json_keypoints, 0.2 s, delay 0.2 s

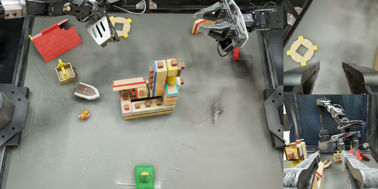R 188 -137 245, -18 98 12, 98 19 -8, 36. L 232 102 132, 23 -48 -85, -90 -43 -1, 39. Camera -267 12 839, 38 0 -92, 1 -100 0
{"right": {"points": [209.3, -254.6, 230.3, 160.8, -142.6, 247.1, 215.2, -132.1, 242.4]}, "left": {"points": [204.4, 159.1, 234.1, 205.1, 89.3, 132.1, 258.9, 114.7, 132.4]}}

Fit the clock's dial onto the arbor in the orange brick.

{"right": {"points": [223.0, -257.7, 235.4, 174.4, -146.6, 256.8, 228.2, -135.8, 252.0]}, "left": {"points": [224.2, 160.4, 225.6, 224.5, 97.3, 119.5, 276.4, 124.5, 119.6]}}
